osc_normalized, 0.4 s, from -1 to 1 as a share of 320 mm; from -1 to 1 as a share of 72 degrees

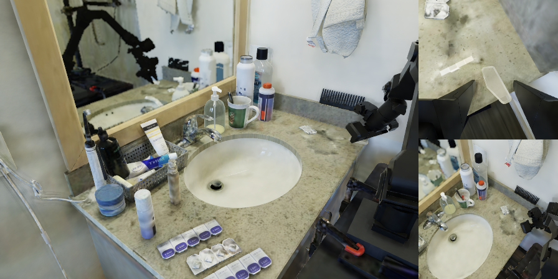R 160 -427 17, 41 -22 -89, -47 -88 0, 57. Camera 37 577 524, 54 -67 -51, -78 -62 -1

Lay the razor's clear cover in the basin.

[0.000, 0.003, -0.004, 0.001, 0.002, 0.002, 0.71]
